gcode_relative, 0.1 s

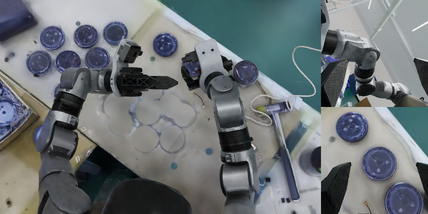R 407 2 74, 56 40 -72, 59 -81 1, 78. L 300 61 213, 13 -88 46, -36 39 85, 77. Camera 91 1 973, 20 6 -98, 30 -95 0

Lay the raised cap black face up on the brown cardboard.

T1 G91 G1 X-0.7 Y-1.1 Z2.7 A0.0 B0.0 C0.0 S78.4
T2 G91 G1 X0.0 Y0.0 Z0.0 A0.0 B0.0 C0.0 S77.9
